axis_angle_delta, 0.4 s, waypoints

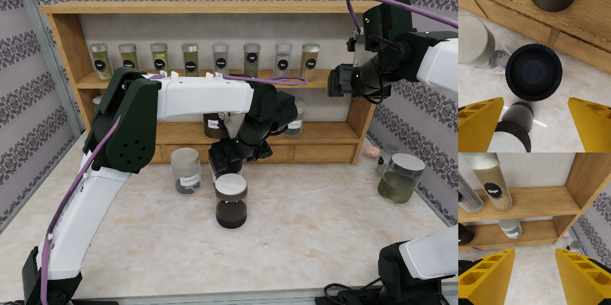R 356 -296 302, 84 -11 -54, -13 -99 1, 58. L 326 -28 120, 46 20 -87, 39 -92 0, 92. Camera -229 12 530, 82 -3 -57, -4 -100 0

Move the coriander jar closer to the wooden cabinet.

right rotation: -0.09 0.81 0.58 0.1; gripper: 5.8
left position: 2.5 0.3 -2.6; rotation: -0.78 -0.58 -0.24 2.2; gripper: 9.3
